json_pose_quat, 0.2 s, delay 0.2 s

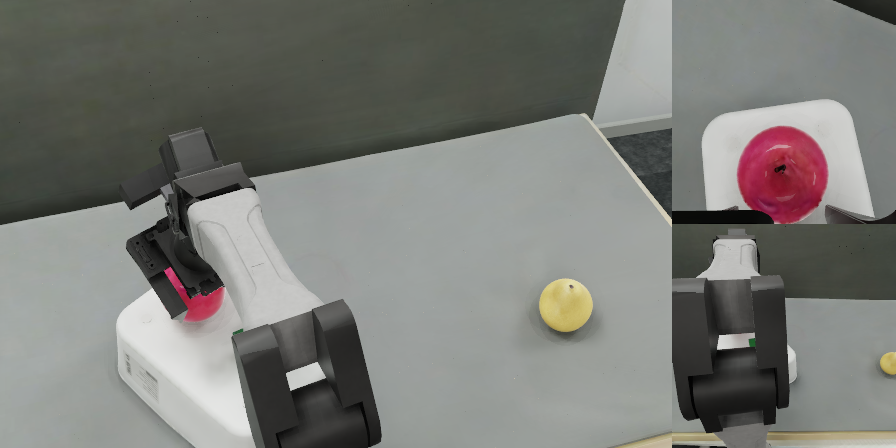R 368 -72 148, 48 3 -88, 6 -100 0, 74. Camera -241 175 961, 56 -40 -73, -59 -81 0
{"arm": {"position": [0.368, -0.072, 0.148], "rotation": [0.007, -0.969, -0.031, -0.246], "gripper": 0.074}}

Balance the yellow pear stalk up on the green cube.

{"arm": {"position": [0.365, -0.071, 0.147], "rotation": [0.008, -0.970, -0.034, -0.239]}}
